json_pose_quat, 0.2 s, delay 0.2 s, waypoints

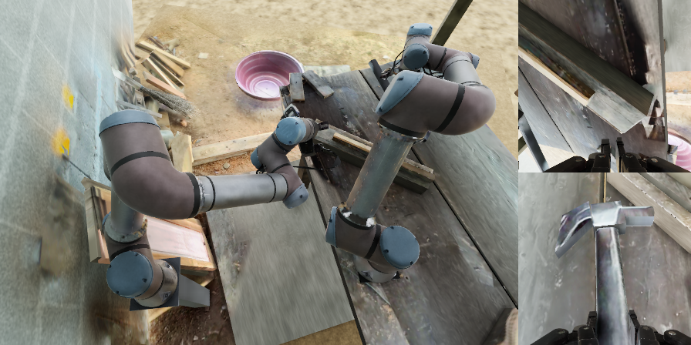R 601 -636 99, -29 -6 -95, -20 98 0, 35. L 463 -234 183, 54 -45 -71, 16 88 -44, 9. Camera -152 18 1019, 47 -3 -88, -10 -100 -2
{"right": {"position": [0.601, -0.636, 0.099], "rotation": [0.151, 0.098, -0.984, 0.014], "gripper": 0.035}, "left": {"position": [0.463, -0.234, 0.183], "rotation": [0.292, 0.011, 0.926, -0.240], "gripper": 0.009}}

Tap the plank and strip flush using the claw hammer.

{"right": {"position": [0.593, -0.763, 0.071], "rotation": [0.200, -0.208, -0.956, -0.052], "gripper": 0.000}, "left": {"position": [0.452, -0.224, 0.207], "rotation": [0.292, 0.012, 0.925, -0.242], "gripper": 0.079}}
